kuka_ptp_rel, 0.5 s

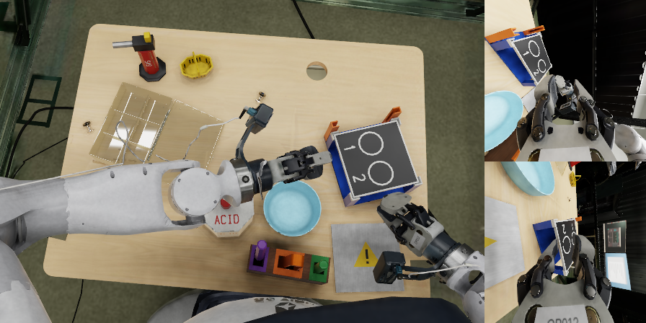R joints -133 -36 96 -116 -125 -5 -24, 341 -209 101, 65 70 -28, 45 -6 89, 28. L joints 29 -51 10 -107 -49 -9 9, 393 -72 201, 39 -90 -20, -10 -25 96, 31. Camera 125 50 1030, 29 2 -96, 8 -100 0

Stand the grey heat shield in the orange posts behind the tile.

R: PTP_REL {A1 3.63, A2 4.71, A3 2.14, A4 -2.05, A5 17.85, A6 -21.88, A7 4.77}
R: GRIP(28.4)
L: GRIP(32.1)
